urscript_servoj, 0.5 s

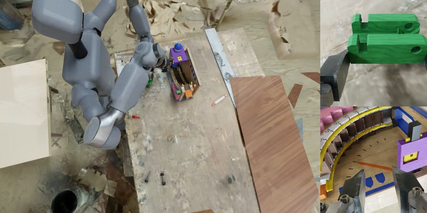R joints 77 44 -77 107 10 31 -66, 478 -61 335, 41 30 -86, -13 95 27, 31. L joints -56 -56 134 -112 -47 -45 1, 328 2 45, -6 -91 -42, -92 21 -33, 70. Camera 379 -507 1088, 3 26 -96, 100 -8 1
servoj([1.3375, 0.7703, -1.3466, 1.8612, 0.1725, 0.5443, -1.1500]) # right
rq_move(166) # right
servoj([-0.9710, -0.9756, 2.3384, -1.9480, -0.8175, -0.7881, 0.0113]) # left
rq_move(53) # left

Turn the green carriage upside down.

servoj([-0.8949, -0.8279, 2.2915, -1.9961, -1.0195, -0.6841, 0.1840]) # left
rq_move(171) # left
